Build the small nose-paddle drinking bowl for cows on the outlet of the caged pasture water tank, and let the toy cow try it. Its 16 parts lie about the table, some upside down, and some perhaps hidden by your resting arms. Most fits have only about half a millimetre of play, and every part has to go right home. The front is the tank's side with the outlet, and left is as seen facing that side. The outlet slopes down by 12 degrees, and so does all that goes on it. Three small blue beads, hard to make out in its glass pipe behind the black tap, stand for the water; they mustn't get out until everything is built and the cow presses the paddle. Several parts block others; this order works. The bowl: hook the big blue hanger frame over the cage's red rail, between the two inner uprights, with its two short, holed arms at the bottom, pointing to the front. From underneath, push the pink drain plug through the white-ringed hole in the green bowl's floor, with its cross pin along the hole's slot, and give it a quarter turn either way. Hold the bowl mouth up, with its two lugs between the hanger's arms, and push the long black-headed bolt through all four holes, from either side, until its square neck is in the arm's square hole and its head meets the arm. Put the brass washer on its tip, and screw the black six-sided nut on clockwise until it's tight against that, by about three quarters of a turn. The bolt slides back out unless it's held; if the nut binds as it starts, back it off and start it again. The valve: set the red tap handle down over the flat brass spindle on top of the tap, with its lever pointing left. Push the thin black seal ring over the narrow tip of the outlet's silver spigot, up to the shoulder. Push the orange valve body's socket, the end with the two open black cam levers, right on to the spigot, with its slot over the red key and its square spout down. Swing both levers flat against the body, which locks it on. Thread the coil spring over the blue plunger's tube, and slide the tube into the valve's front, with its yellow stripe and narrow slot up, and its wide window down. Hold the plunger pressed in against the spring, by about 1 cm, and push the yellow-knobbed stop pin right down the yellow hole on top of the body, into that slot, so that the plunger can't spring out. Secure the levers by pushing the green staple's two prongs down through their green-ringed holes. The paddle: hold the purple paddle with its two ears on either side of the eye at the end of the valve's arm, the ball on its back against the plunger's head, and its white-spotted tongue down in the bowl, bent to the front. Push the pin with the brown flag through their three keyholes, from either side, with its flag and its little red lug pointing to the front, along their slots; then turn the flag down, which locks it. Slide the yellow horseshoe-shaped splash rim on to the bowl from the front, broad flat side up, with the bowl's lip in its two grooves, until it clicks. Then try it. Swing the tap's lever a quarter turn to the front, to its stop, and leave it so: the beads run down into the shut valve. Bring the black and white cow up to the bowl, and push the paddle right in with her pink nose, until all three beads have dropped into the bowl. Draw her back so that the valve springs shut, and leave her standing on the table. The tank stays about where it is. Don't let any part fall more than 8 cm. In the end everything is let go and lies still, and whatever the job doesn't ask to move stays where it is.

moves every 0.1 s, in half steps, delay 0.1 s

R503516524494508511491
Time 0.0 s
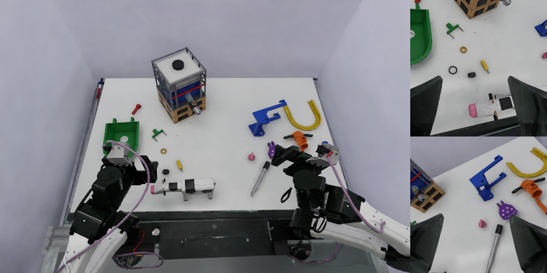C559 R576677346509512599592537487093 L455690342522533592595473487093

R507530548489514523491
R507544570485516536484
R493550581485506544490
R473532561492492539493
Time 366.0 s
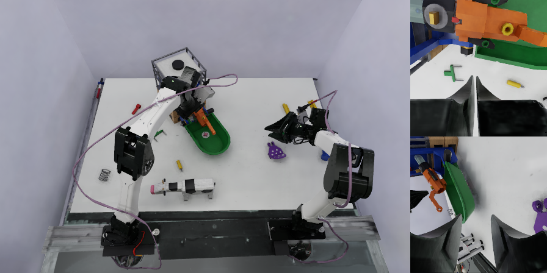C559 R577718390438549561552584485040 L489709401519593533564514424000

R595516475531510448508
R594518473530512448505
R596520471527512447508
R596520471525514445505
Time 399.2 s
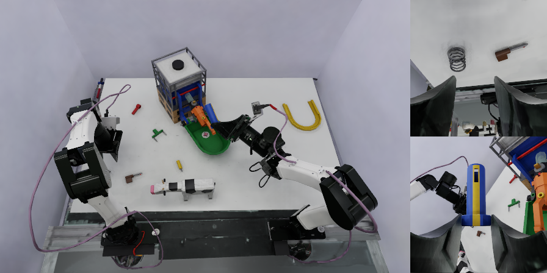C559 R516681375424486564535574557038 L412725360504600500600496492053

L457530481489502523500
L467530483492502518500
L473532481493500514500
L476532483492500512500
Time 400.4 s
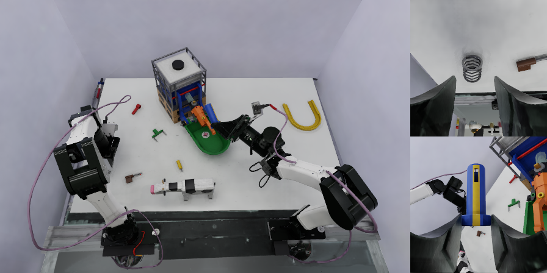C559 R516681375424486564535574557038 L407733360498600498599502490053

L487508480492498510500
L488506484494500510500
L490500492497500507500
L495500495
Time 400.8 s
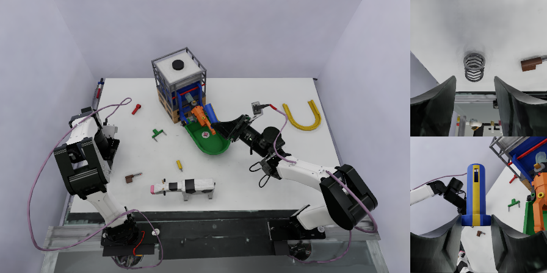C559 R516681375424486564535574557038 L406734358494600495599505490053

hold
hold
hold
hold
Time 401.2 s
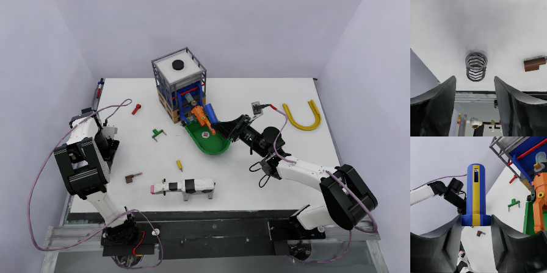C559 R516681375424486564535574557038 L406734357493600495599506490053

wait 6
L502512502505504503500
L504526501508508507500
L505530503508510508500
L500528510508510508500
L496522517508508508500
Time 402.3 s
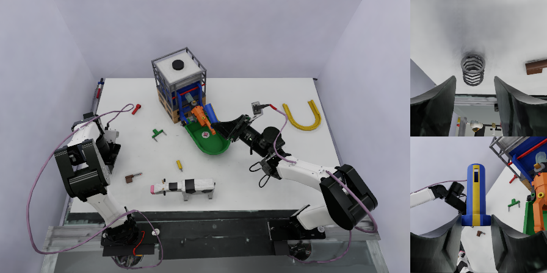C559 R516681375424486564535574557038 L406738355492600496599507488053

L496520517506506509500
L497514515506506507500
L497514513503504505500
L496516511
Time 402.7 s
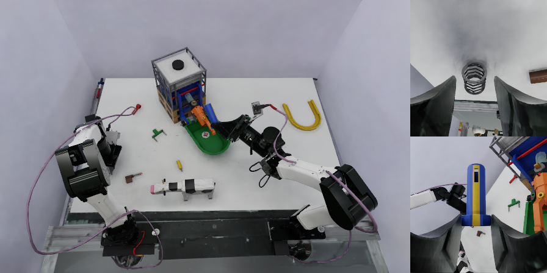C559 R516681375424486564535574557038 L406741356490600499599510487053

L496518509
L497518505
L497516503
L498514502
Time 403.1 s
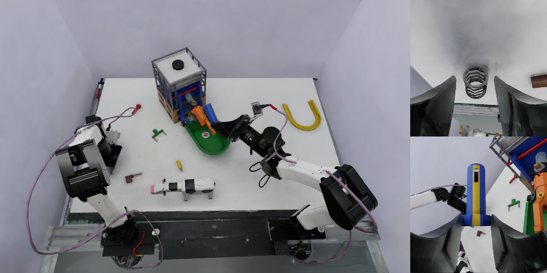C559 R516681375424486564535574557038 L405742357489599501599511487053

L498512502
L500512500
L500512500
L500512500
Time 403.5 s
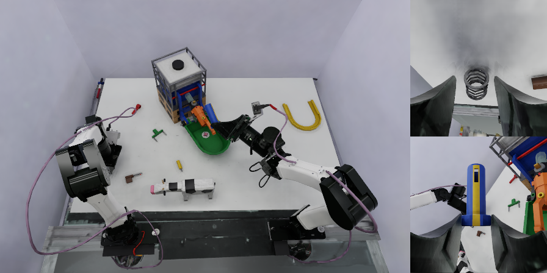C559 R516681375424486564535574557038 L405742357489599501598511487053

L502510498
L502506500
hold
hold
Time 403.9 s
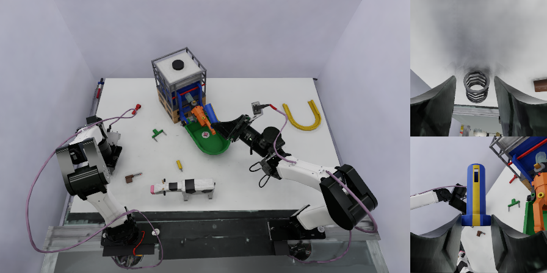C559 R516681375424486564535574557038 L405743357488599500598511486053

L502500502500500500460
L500500500500500500460
L500500500500500500460
L500500500500500500466
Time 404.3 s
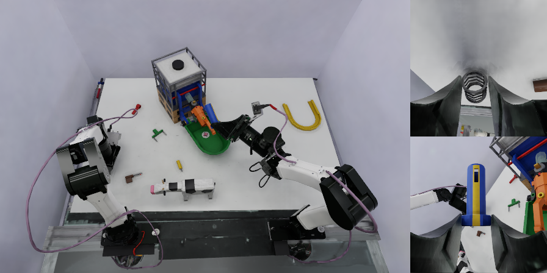C559 R516681375424486564535574557038 L405743357488599500598512486035

L500500500500500500466
L500500500500500500466
L500488500
L500478500
L502454500
L504430501
L501432504
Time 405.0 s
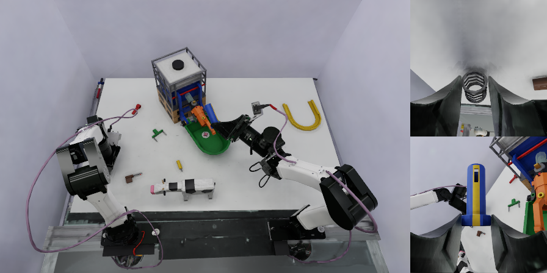C559 R516681375424486564535574557038 L405742356489599498598511485035

L501444504
L502462498
L501472496
L500474500
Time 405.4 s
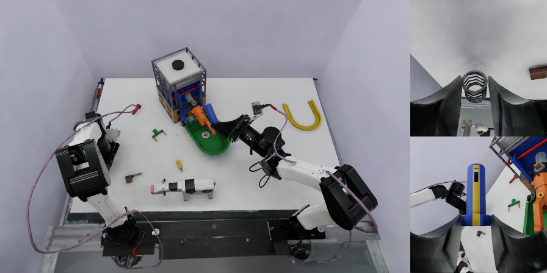C559 R516681375424486564535574557038 L406738357489599498598511485035

L498474502
L499476504
L499482504
L498490502
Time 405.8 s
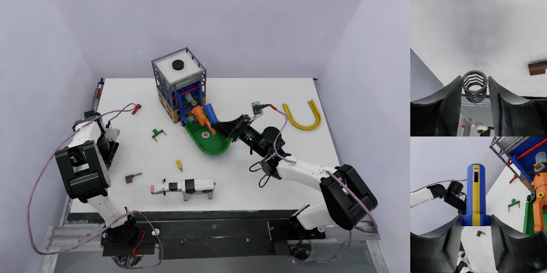C559 R516681375424486564535574557038 L405735357488599500598511485035

hold
hold
hold
hold
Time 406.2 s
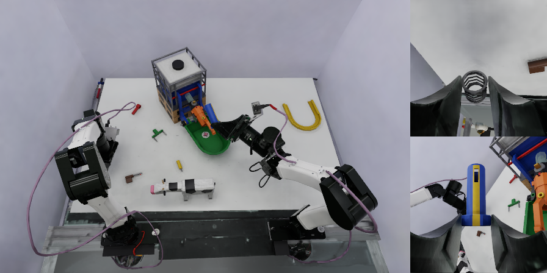C559 R516681375424486564535574557038 L405734357488599500598511485035

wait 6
R502500498503506495490 L523488513507498494490
R503502495507512492490 L548474524511496487490
R505504493510518488490 L571460535518496482490
R507506496510518490490 L566462528516496482490
R511510504509522486490 L569456526518494480490
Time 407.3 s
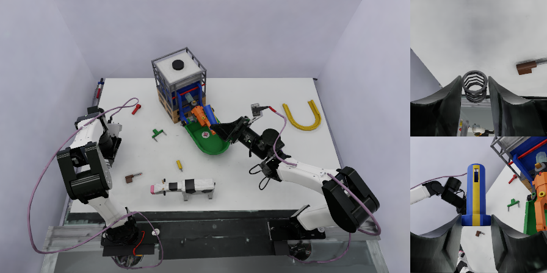C559 R515680373426486566538572558038 L412731362492600505599509486035

R514514507511524485490 L573454523518492478490
R515514503513526483490 L582450529519492475490
R513510503511520485490 L569458524516494478490
R515508505511522483490 L571456523515496476490
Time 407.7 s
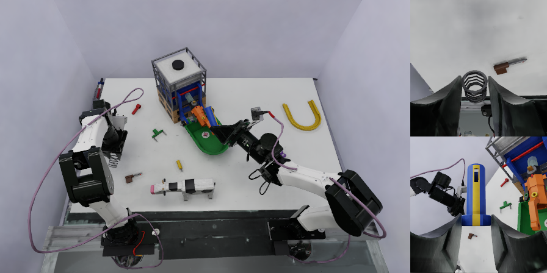C559 R515682372430487571546567558038 L421725366498599513599503489035

R515508505511524483490 L573456525515496474490
R515512501510526481490 L584450528516496472490
R513512501509520484490 L571456523515496476490
R514510507505516487490 L571452523515496474490
